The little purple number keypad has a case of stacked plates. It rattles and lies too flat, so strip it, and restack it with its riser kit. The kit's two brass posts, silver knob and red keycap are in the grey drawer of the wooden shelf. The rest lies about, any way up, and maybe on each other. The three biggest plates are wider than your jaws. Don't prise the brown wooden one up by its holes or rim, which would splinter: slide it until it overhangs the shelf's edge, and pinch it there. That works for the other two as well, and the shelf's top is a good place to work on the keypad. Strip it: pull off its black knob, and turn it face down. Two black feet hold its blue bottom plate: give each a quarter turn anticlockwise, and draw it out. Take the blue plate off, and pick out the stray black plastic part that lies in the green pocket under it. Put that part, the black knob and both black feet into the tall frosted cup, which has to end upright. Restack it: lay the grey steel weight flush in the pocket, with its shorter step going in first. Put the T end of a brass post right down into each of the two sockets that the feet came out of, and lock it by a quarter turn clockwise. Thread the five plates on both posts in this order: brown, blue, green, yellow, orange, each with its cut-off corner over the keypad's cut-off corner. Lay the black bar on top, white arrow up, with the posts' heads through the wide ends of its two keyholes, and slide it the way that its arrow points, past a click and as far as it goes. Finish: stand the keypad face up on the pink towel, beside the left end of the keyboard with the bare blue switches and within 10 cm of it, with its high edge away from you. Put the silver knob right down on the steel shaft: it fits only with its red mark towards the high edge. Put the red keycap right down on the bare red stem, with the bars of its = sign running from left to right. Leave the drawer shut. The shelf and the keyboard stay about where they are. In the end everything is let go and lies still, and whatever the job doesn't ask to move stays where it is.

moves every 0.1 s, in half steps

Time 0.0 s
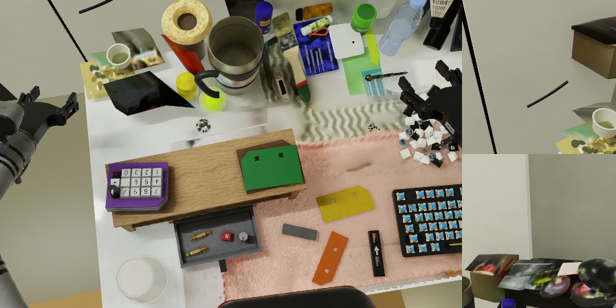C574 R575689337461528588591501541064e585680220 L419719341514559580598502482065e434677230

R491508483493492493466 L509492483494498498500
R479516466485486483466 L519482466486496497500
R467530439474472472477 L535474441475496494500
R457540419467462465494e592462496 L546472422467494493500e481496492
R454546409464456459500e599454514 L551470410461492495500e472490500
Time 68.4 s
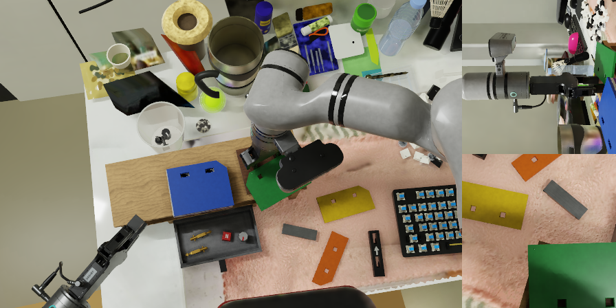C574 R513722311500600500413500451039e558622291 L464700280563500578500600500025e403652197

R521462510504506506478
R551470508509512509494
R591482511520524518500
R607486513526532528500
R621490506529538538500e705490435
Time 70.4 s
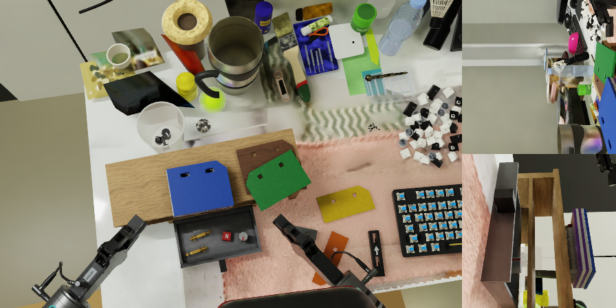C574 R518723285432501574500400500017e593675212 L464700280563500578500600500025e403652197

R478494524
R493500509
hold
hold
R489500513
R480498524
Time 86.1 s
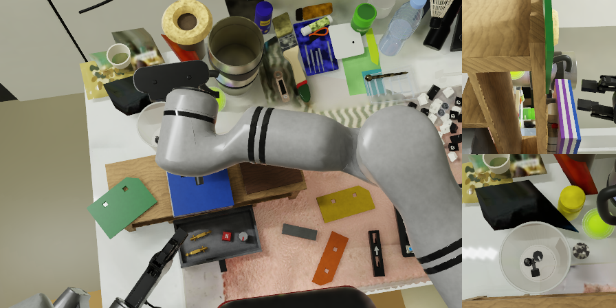C574 R482710311493598519598503518039e538619284 L479716278556503583503400501014e427671239

hold
hold
R500516500 L505500508
R500532500500498500500 L511500515
R502536498 L516500521
R502530496 L518500521
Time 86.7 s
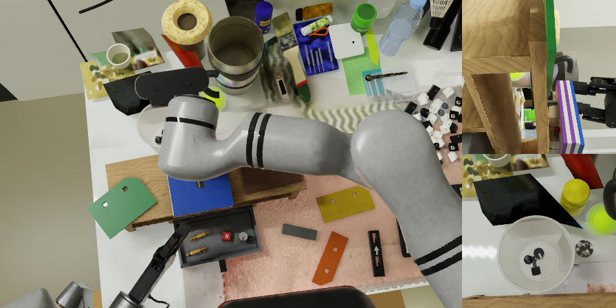C574 R482715310493598519598503519039e537621284 L480717280556503583504400502014e428670240

R503516490 L516500521e494496502
R505506482 L516502521502502500500e494496500
R504500480 L507502511
R507500483 L502500504
R507500483
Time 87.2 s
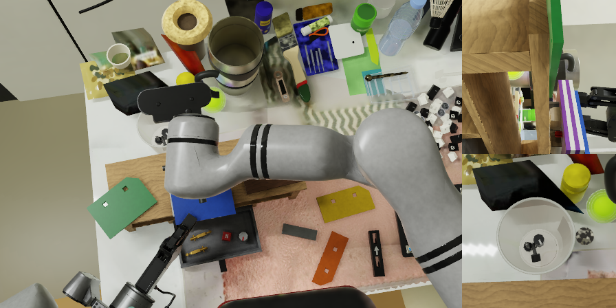C574 R482716305493598519598503519039e538621284 L483717284556503582504400501014e427670241

R506500481
R503500490
R502500498
R502500500
hold
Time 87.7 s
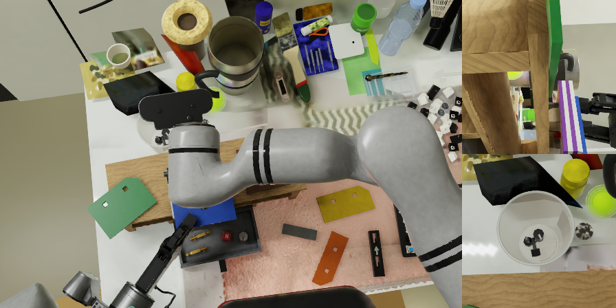C574 R483716303493598519598503519039e539621285 L483717284557503582504400501014e428669241

L500500500500500498485
L500500500500500498485
L500500500500500500493
hold
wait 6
R498486506500500500493
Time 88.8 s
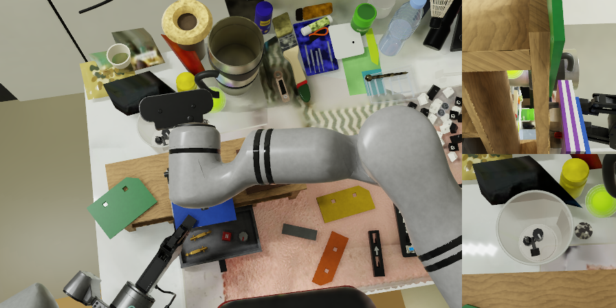C574 R483716303493598519598503519038e540620285 L483717284557502582503400501004e427669241

R499470512500500500493
R508456505500494500495 L496488494
R520452494500488498500 L491476489
R553464480497472492500 L475458492502490500497
R578476472497458490500 L464450497502482500497
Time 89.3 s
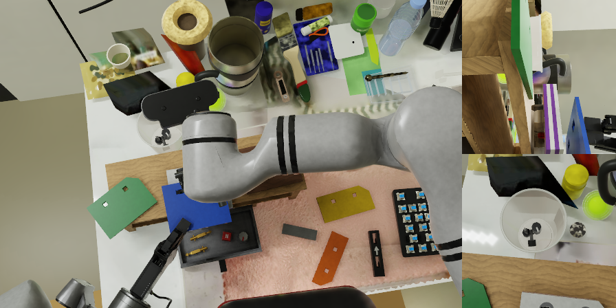C574 R490707300493598516594500535033e547614288 L480711282553503585504400501004e425668240

R596492466495452488500 L435450493502466496497e457492461
R600502466495450488500 L409452491502452496497e450500432
R599516464493452491500 L394496483500446496497
R595522464493452493500e585516509 L394532483502446496497
R591532464494454495500e581524505 L427554486500460498497
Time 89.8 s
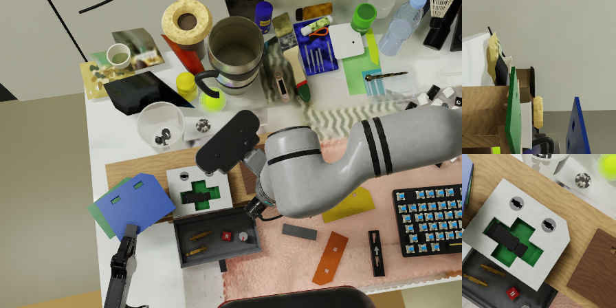C574 R515710290497600508567496575033e567614291 L457709279515500599501400500004e421671226

R591538464494454495500 L457556489500476500497
R588546467494456495500 L484554495500490500497
R584552467494458495500 L498550496
R574556468494462497500 L502538498
R566556471494466498500 L502530498
